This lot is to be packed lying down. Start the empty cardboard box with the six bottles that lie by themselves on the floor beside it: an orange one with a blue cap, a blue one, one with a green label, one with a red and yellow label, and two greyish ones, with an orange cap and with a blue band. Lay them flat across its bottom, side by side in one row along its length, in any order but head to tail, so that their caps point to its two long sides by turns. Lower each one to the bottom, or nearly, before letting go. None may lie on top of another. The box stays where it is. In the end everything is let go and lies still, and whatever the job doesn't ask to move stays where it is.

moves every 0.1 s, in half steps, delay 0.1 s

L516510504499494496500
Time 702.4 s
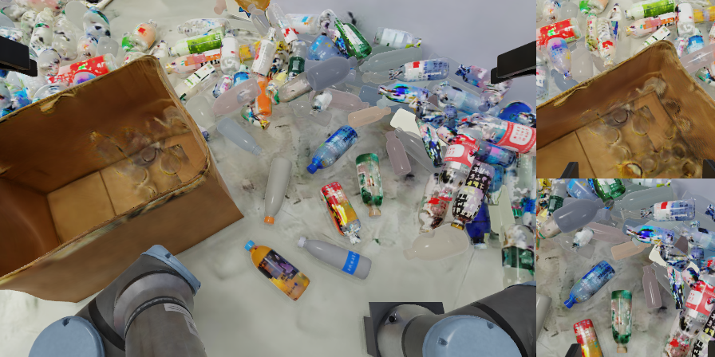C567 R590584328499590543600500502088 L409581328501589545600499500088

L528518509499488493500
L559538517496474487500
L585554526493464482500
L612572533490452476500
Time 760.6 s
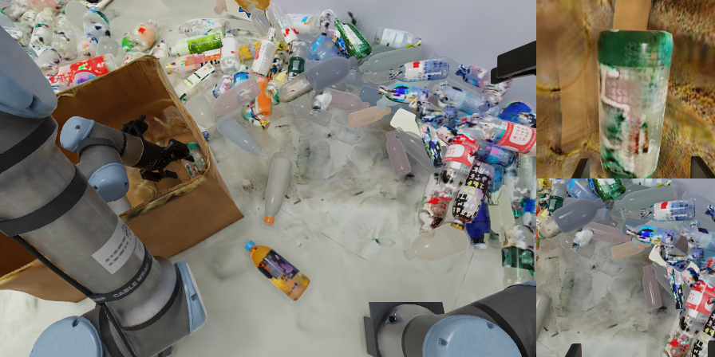C567 R590584328499590543600500502087 L439701346551585512573450546074

L523306412472496511514
L529300415474496514514
L529294418476496515514
L530288422480496520500
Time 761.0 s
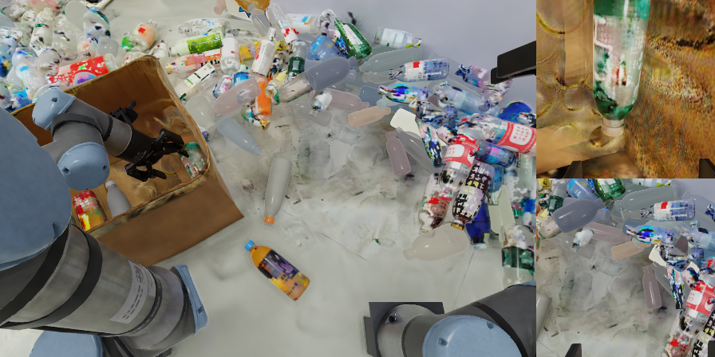C567 R590584328499590543600500502087 L442678336547588503574459552086

L530282425483496523500
L540280424484496524500
L548280421486494525500
L567302411486492528500
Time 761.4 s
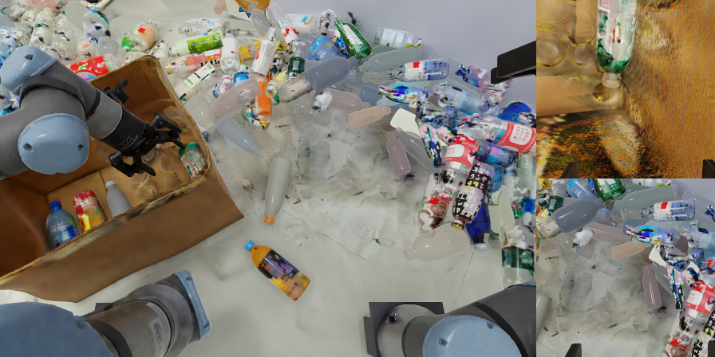C567 R590584328499590543600500502087 L445652328539592497577469557087

L582324401486488528500
L602376387490484527500
L617424376491482525500
L629490369496482521500
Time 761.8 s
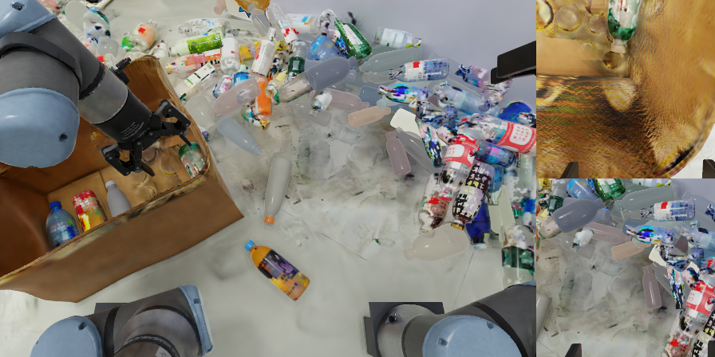C567 R590584328499590543600500502087 L455631317529595493577482562087

L636540365497482517500
L635592366500486511500
L632624372503490508500
L624650380503492506500
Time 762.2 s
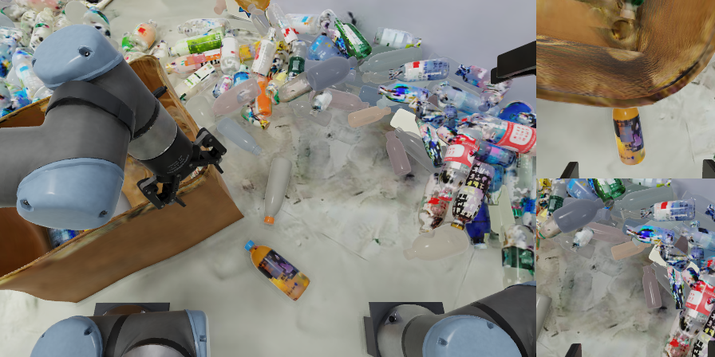C567 R590584328499590543600500502087 L471634302522597493573488567087

L616664387503496503500
L604674400503496500500
L594680410
L581680425500496497500
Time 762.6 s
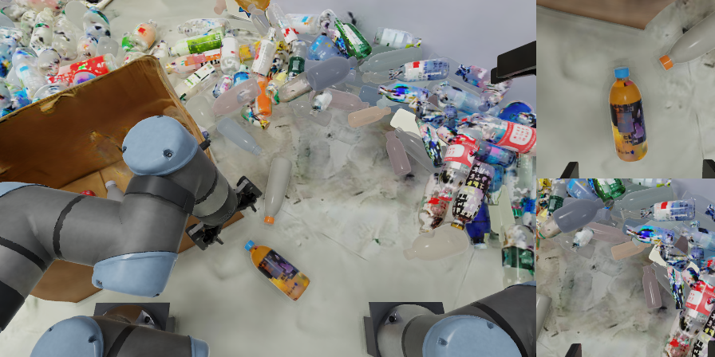C567 R590584328499590543600500502087 L486653289521598495572489569087

L571678435497494494500
L558674448494494494500
L551670458494494494500
L543662466494496494500
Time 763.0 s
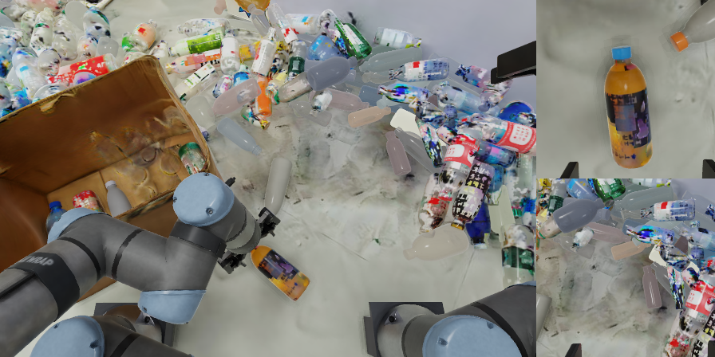C567 R590584328499590543600500502087 L495674281522597494570488570087

L538656473494496494500
L531640478496496496500
L527624482
L521598485
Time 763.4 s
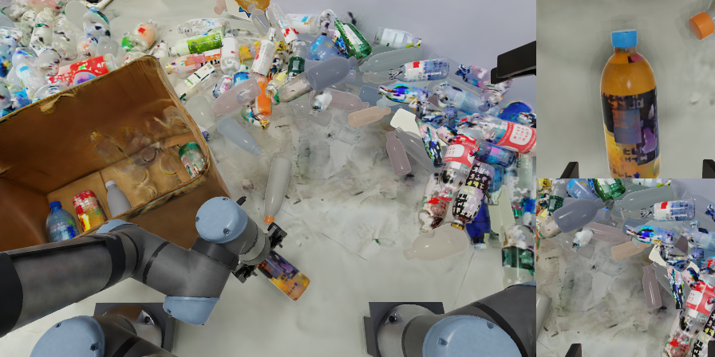C567 R590584328499590543600500502087 L500693278525597493569488572087

L517576489
L511550492
L506530494
L503516497
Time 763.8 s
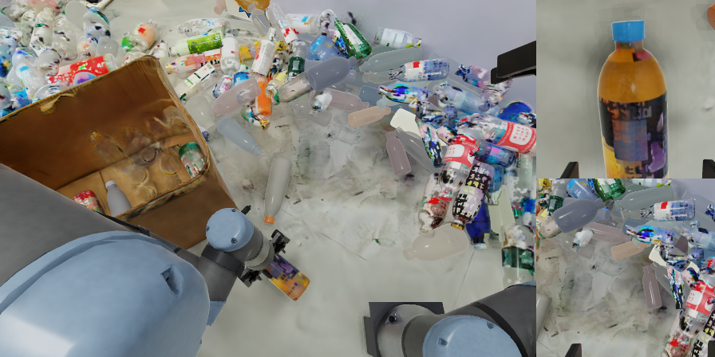C567 R590584328499590543600500502087 L503703277525596492568488572087

L501508499
hold
hold
hold
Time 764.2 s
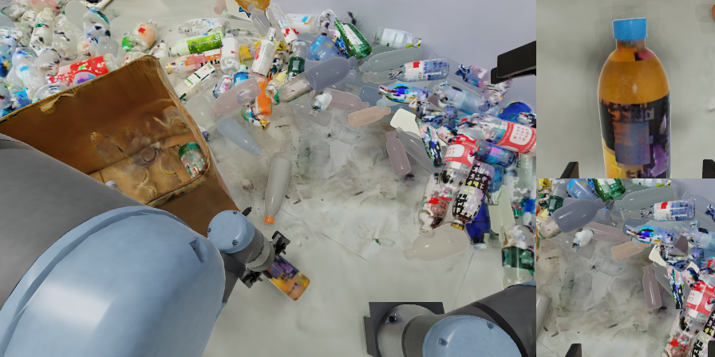C567 R590584328499590543600500502087 L503705276525596492568488572087

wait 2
L503508500
L506516497500498500500
L511534494500494500500
L517550492500492500500
L521568493500490500500
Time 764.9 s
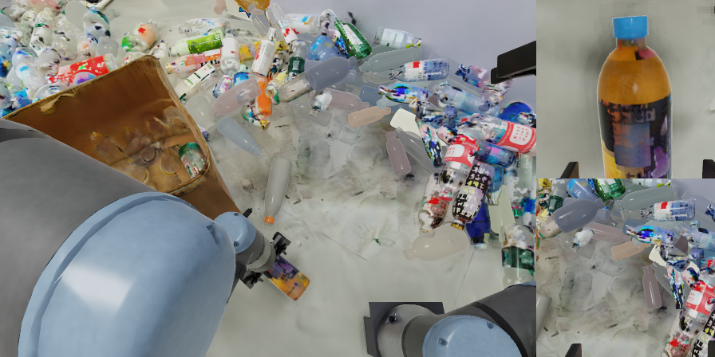C567 R590584328499590543600500502087 L504707276525596493567488573087

L523580492500490500500
L524582493500492500500
L523582492
L520574494
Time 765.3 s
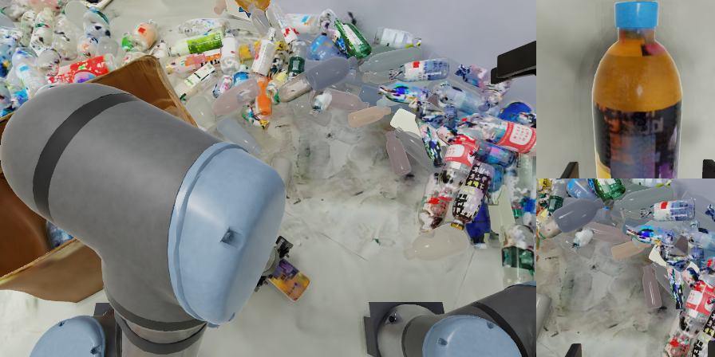C567 R590584328499590543600500502087 L506715275526596493564488576087

L517564494
L513552496
L508540497
L506524500500500500460
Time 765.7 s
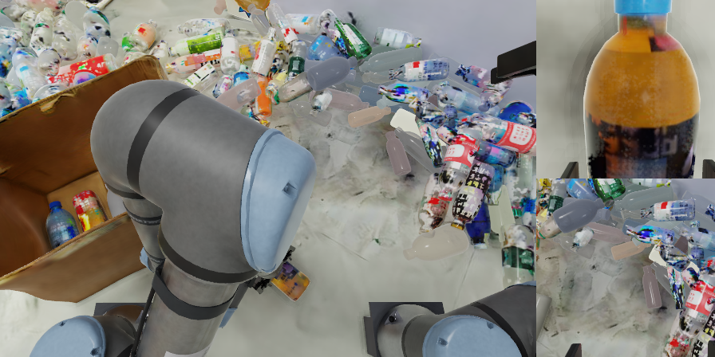C567 R590584328499590543600500502087 L509723274526596494564488576087

L503512500500500500460
L501504501500500500460
hold
L500500500500500500460
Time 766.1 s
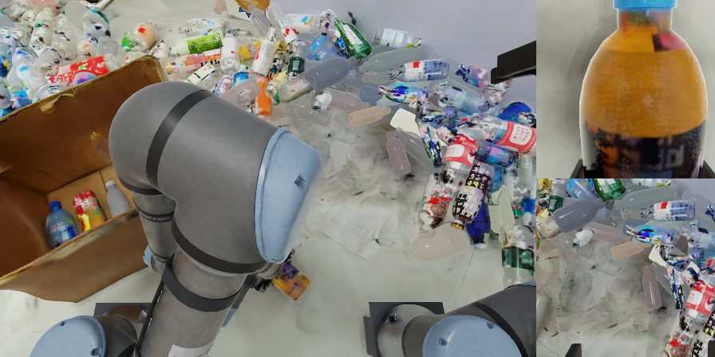C567 R590584328499590543600500502087 L509725274526596494564488576071

L499498499500500500460
L499498499500500500460
L499482499500500500460
L499468499
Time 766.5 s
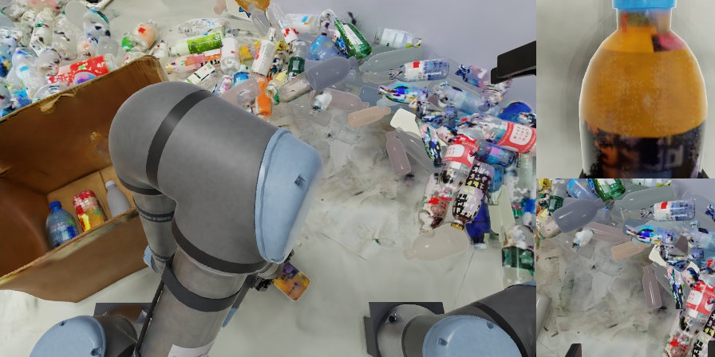C567 R590584328499590543600500502087 L509725274526596494564488576066

L499438501
L499414501500502500490
L496382504503508500490
L493360507506514500490
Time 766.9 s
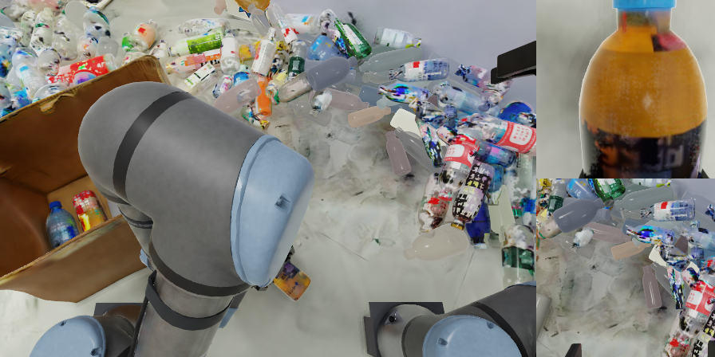C567 R590584328499590543600500502087 L509719275526596494564488576066

L487344513508524500490
L482334515511532500490
L477330520513540499490
L473330524516544499490
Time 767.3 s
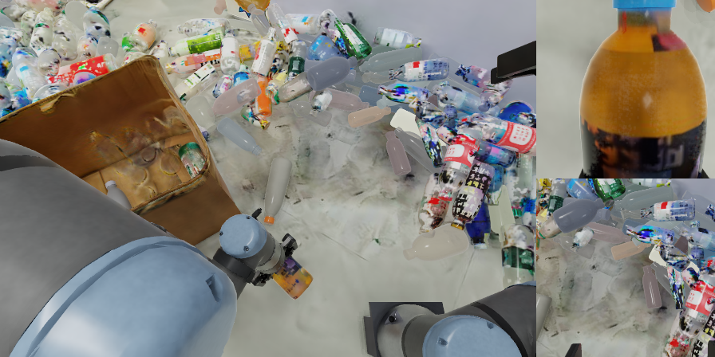C567 R590584328499590543600500502087 L508701276526596494570485570066

L470328532516550499490
L467328538518552499490
L462324546517556497490
L456322552517556497490
